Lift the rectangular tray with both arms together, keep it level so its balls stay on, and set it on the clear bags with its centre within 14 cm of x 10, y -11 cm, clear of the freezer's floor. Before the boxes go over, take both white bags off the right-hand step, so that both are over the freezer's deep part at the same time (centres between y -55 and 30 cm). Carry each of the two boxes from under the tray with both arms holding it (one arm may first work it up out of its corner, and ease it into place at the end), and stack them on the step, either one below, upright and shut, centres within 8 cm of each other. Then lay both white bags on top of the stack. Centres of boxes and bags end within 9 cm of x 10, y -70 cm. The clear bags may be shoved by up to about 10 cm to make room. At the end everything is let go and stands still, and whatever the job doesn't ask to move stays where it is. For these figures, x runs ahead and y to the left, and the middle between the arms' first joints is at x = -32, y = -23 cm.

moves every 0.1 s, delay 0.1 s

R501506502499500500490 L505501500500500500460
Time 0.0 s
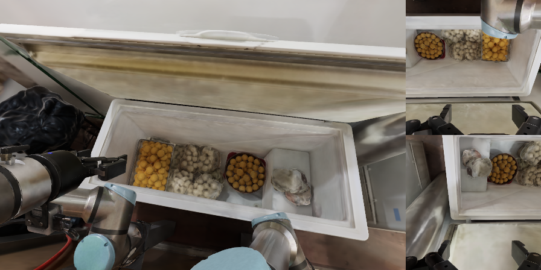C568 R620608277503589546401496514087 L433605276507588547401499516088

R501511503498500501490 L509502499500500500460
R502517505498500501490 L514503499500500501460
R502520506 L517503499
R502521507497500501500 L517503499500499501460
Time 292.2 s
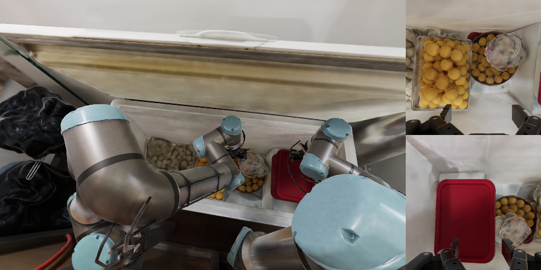C568 R594715295505599490402507518064 L516731303505598483598492483087

R480514502498500498500 L476499504
R480514502 L476499504501500501500
R480514503497500498500 L476499505
R479514503497500498500 L475499505
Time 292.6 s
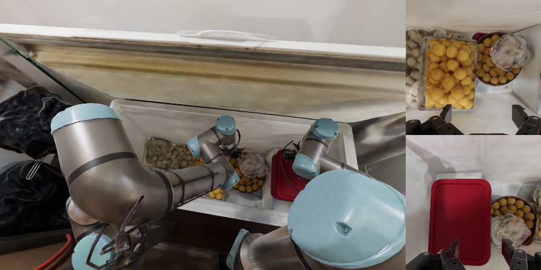C568 R589718296507599489402509518064 L511730304505599484598493483087

R479514503497500498500 L475499505500500502500
R479513504 L475498505
R479513504498500498500 L475498504
R481513503 L476499504
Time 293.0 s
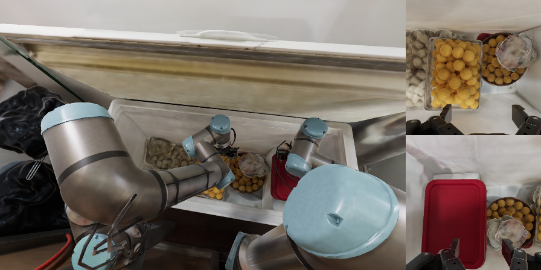C568 R584721296509599487402511518064 L505730305504599484598494483087

R481513503498500498500 L476499504
R481513503 L475499504500500501500
R480513503498500498500 L475499504
R480514504 L475499504501500502500
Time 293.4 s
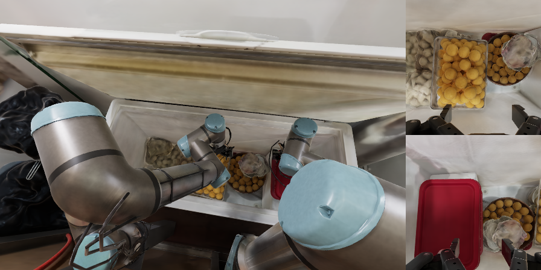C568 R580724297510598486402512518064 L499730306503599484598494483087

R480514504498500498500 L475499504
R480514504498500498500 L475499504
R480514504498500497500 L474499504
R481513503498500498500 L476499504
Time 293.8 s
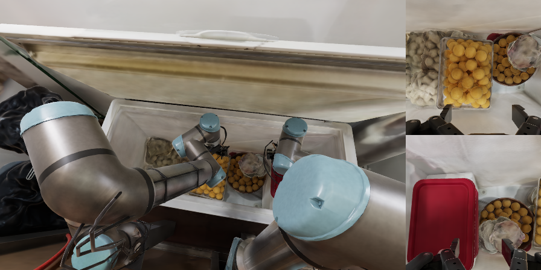C568 R575727298512598484403514517064 L494729307502599485598496483087

R482514503498500497500 L476498504
R482514504 L476498504500499501500
R482515504499500497500 L476498504
R482516505499501497500 L475499505
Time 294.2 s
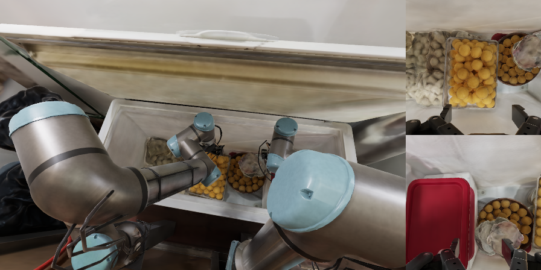C568 R570730299514598483403517517064 L488729308501599485598496483087

R482516505499501497500 L475499504500500501500
R482517505499500497500 L474499504
R482517505498500497500 L474499504501500502500
R483516504498500497500 L476499504
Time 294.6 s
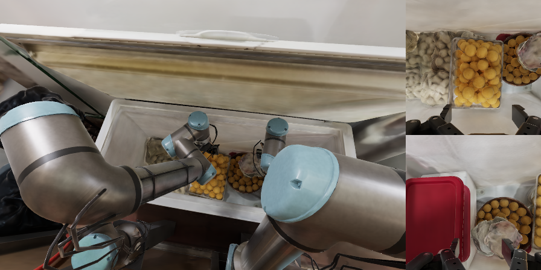C568 R566734301516597482403519518064 L482728309501599485598497483087

R484516504498500497500 L476499504
R485517505499500497500 L476499504
R485518505499500497500 L475499504
R485519506499500497500 L475499504
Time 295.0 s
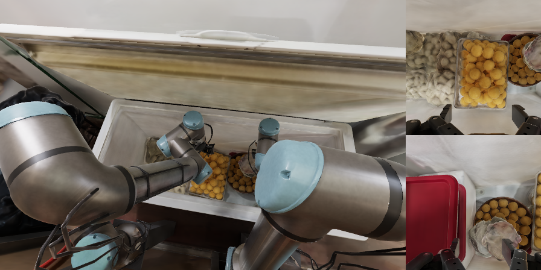C568 R562737302519596481404522517064 L477728310499599486599498483087

R485519506499500496500 L475499504
R485519506499500496500 L475499504
R485519506499500496500 L475499504
R487518505499500496500 L476499504
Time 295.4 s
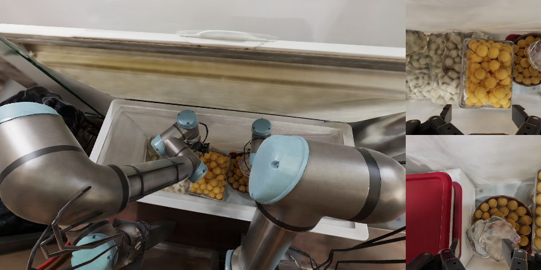C568 R559742304521596481405525517064 L471728311499599486599498483087

R488519505499500496500 L476499504500500501500
R489519505499500496500 L476499504
R489520506499500496500 L476499504
R489521506500500496500 L475499504
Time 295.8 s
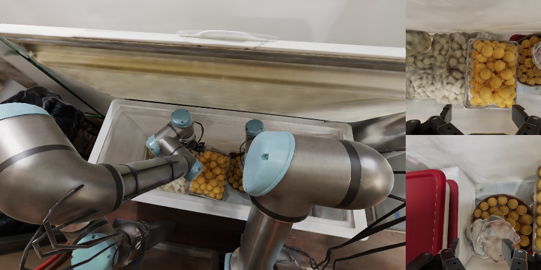C568 R556746305525595480406528517064 L465727312499599486599499483087

R489521507500499496500 L474499504
R489522507500499496500 L474499504
R489522507500499495500 L474499504
R490520506499500496500 L476500503
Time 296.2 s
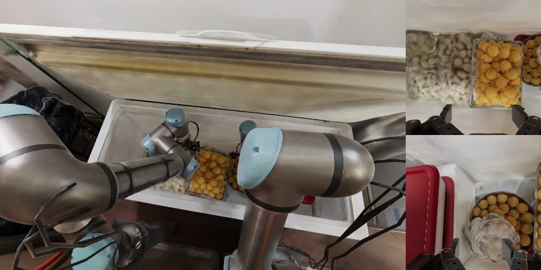C568 R553751307528594480406531517064 L460727313499599486599499483087

R490520506499500496500 L476500503
R491520506499500496500 L476500503500500501500
R491521506500500495500 L475499503
R491522506500500495500 L475499504
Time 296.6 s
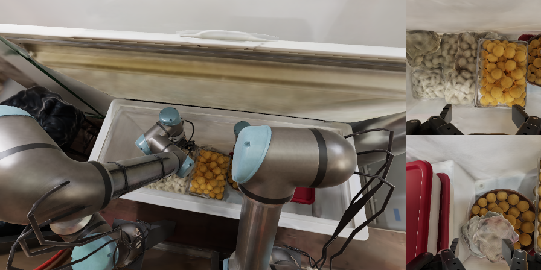C568 R551756309531593480408535516064 L454727314498599486599499483087

R491522507500499495500 L474499504
R491523507500499495500 L474499503
R491523507500499495500 L474499503
R492521506500500495500 L476499503
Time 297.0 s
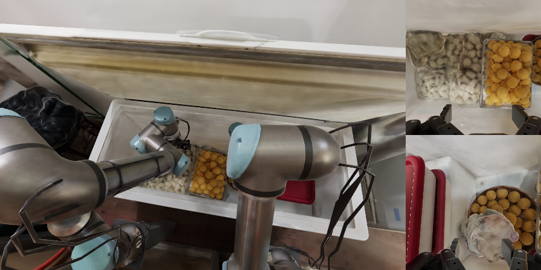C568 R549761311535592480409538516064 L448726315498599486598500483087

R492521506500500495500 L476500503
R492521506500500496500 L476500503
R491521506499500496500 L476500503
R491522506499500495500 L475499503
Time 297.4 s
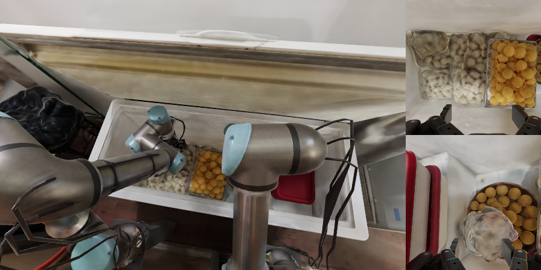C568 R547765312539590481411542516064 L443726316498599486598500483087

R491522506499500495500 L475499504
R491523506499499495500 L474499504
R491523506500499495500 L474499504
R492521506500499496500 L476500503
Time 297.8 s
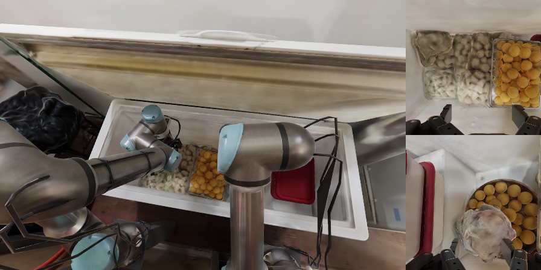C568 R545770314542588480412545516064 L437726317498599486598500483087

R492521506500500496500 L476500503
R492521506500500495500 L476500503
R492521506499500495500 L475500503
R491522506499500495500 L475499503
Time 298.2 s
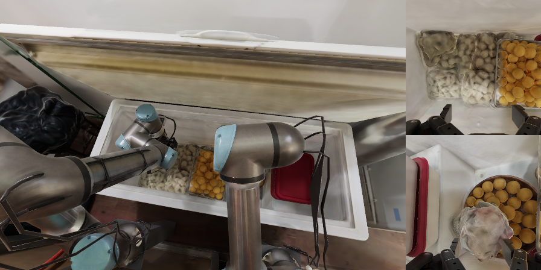C568 R543775316545587481414548516064 L431726318498599486598500483087

R491522506499499495500 L475499503
R491522506500499495500 L475499503
R491522506500499495500 L475499503
R492521505500500496500 L476500503
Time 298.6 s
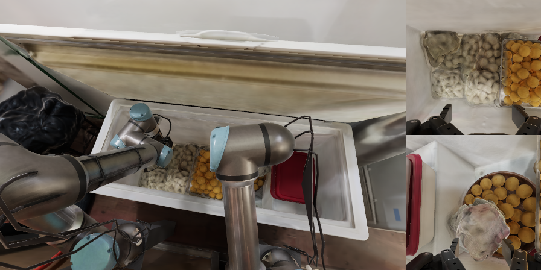C568 R541780318549585481416552515064 L426725319498599486598500483087

R494516504500500497500 L477500502
R496511502 L479500502
R498507500 L481500502
R499504499 L482500502
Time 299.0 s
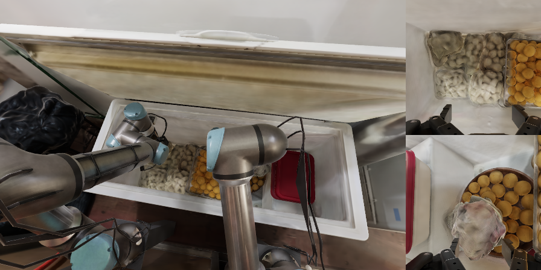C568 R539784320551584481417554515064 L420725320498599486598500483087

R500503498 L484500502
R500502498 L485500502
L487499502
L488499502
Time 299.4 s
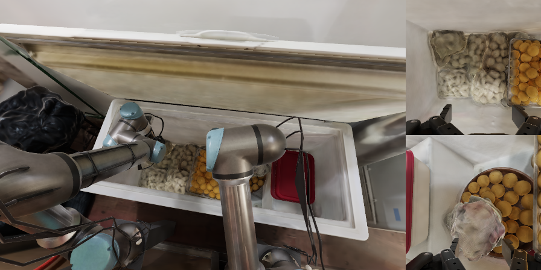C568 R539785319552583481418555515064 L416725320498599486598500483087

L489499501
L490500501
L491500501
L492500501
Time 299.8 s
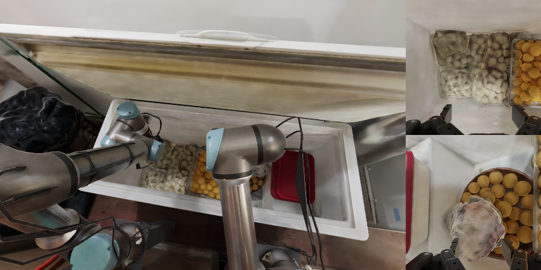C568 R539785319552583481418555515064 L414725321498599486598500483087

L493500501
L494500501
L494500501
L495500501
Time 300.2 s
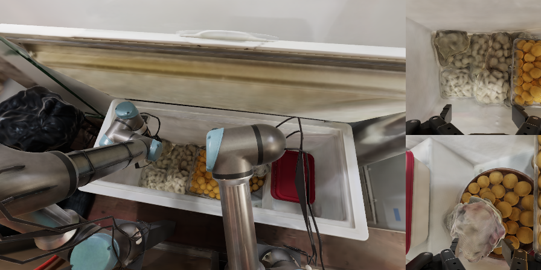C568 R539785319552583481418555515064 L412725321498599486598500483087

L495500501
L495500500
L495500500
L495500500
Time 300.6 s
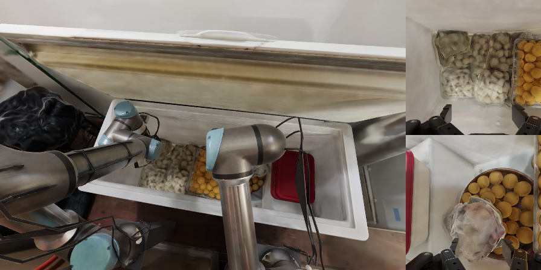C568 R539785319552583481418555515064 L411725321498599486598500483087

L495500500
L495500500
L495500501
L495500501
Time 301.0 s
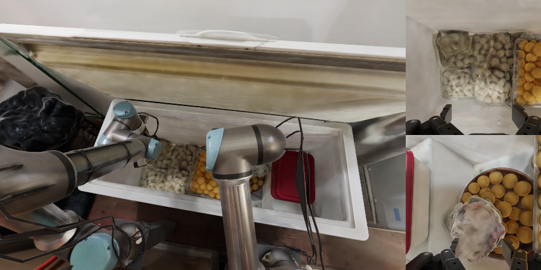C568 R539785319552583481418555515064 L410725321498599486598500483087

L496500501
L497500500
L497501500
L498501500
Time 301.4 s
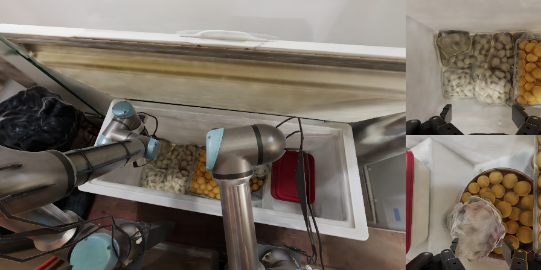C568 R539785319552583481418555515064 L409725322498599486598500483087

hold
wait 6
R501506500499500498500
R503511500499500496500
R503514499499500495500
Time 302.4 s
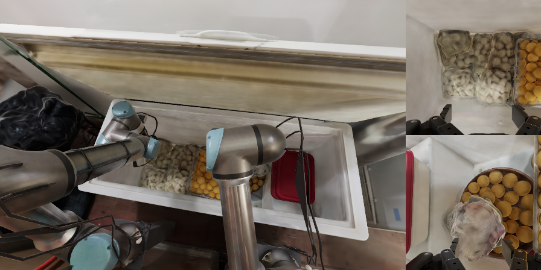C568 R539785319552583481418555515064 L409725322498599486599500483087

R504518499498500493500
R504520499498500493500
R504522499498500492500
R504524498498500492500
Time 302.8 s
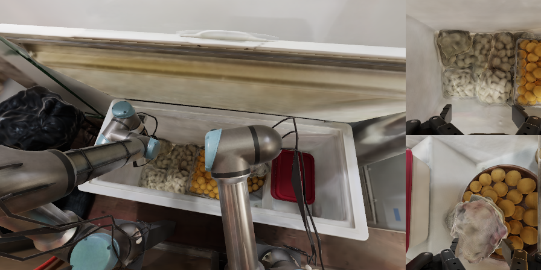C568 R540789320556580480421559515064 L409725322498599486599500483087

R504522498499499492500
R504523498499499492500
R505523498499499492500
R505523498498500492500
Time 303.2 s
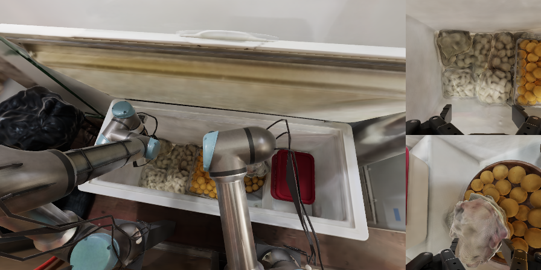C568 R541794320561576479425564514064 L409725322498599486599500483087

R505524498498500492500
R504521498498500493500
R506521497498500492500
R508520497498500491500
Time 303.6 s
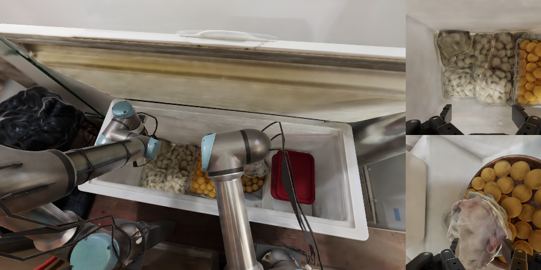C568 R543799319566572478429569513064 L409725322498599486599500483087

R509519496498500491500
R511518496498500490500
R512517495498500490500
R513516494498499490500
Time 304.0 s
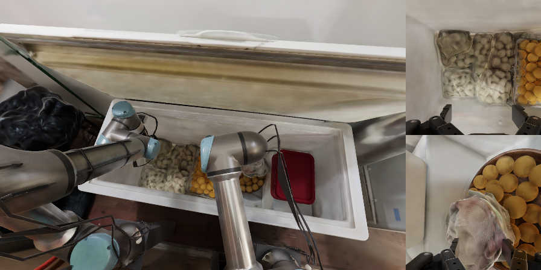C568 R545804319571566477435575512064 L409725322498599486599500483087

R513515494498499489500
R510512495498499492500
R507508496499500494500
R504505497499500497460
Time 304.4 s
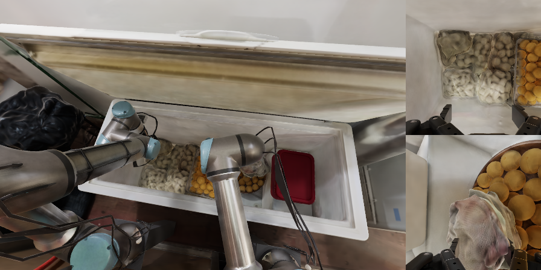C568 R548807318577560477441580511064 L409725322498599486599500483087

R502503498499500498460
R500502498500500499460
R500502498
R500501499500500500460
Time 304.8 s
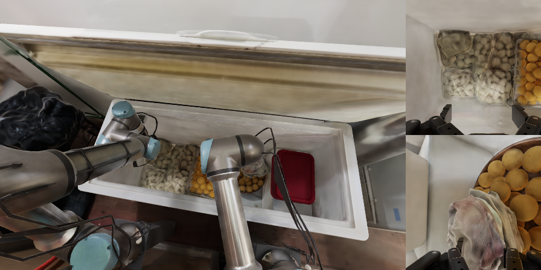C568 R549808318578558476443581511043 L409725322498599486599500483087

R499501499500500500463
R499501499500500500470
R499500500500500500471
R499500500500500500471
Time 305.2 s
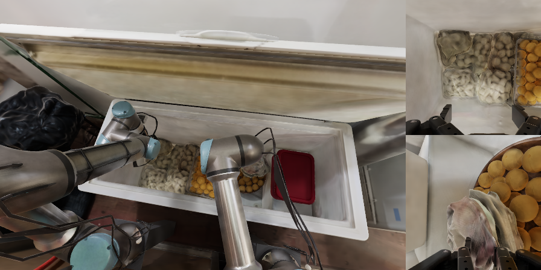C568 R549808317578558476443581511030 L409725322498599486599500483087

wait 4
R498494500
R496489501
R495483501
R495478502
R496476502
R496474502500500499473
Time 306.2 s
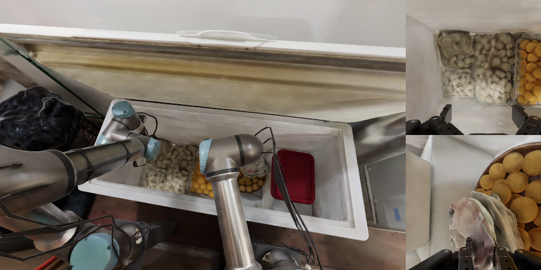C568 R548805317578558476443581511028 L409725322498599486599500483087

R497477502500500499473
R498476502500500498473
R500476502
R501475502500499497490
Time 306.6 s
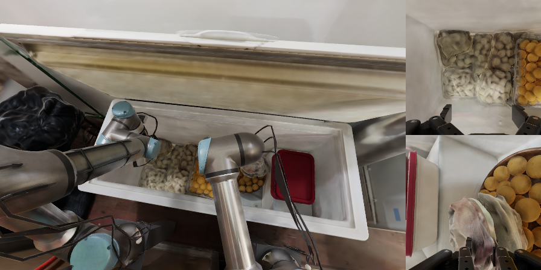C568 R547800317578558476443582510027 L409725322498599486599500483087

R502474501500499497490
R502473501500499497490
R502473501500500497490
R502475501500500497490
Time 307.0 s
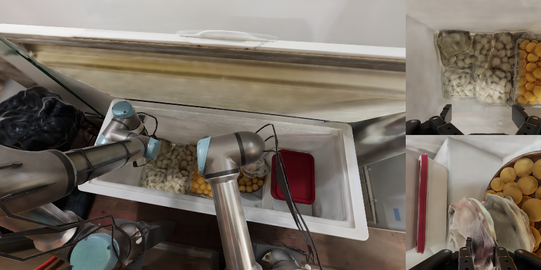C568 R547794317580556476445583510027 L409725322498599486599500483087

R502481502
R502487502
R501492502
R501495502
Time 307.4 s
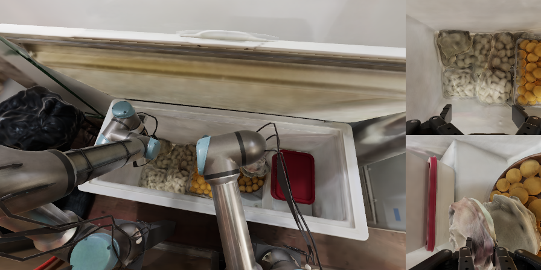C568 R547790317580554476446584510027 L409725322498599486599500483087

R501496501
R501497501
hold
hold
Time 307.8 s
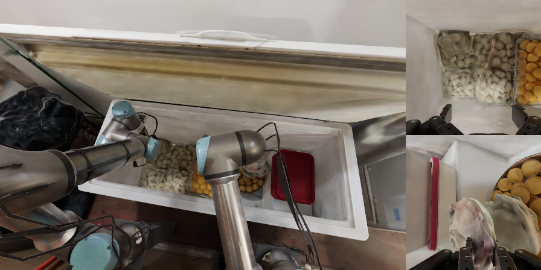C568 R547789317581554476447584510027 L409725322498599486599500483087

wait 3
R500495499
R500489497499501500490
R500484496
R500480494498502500490
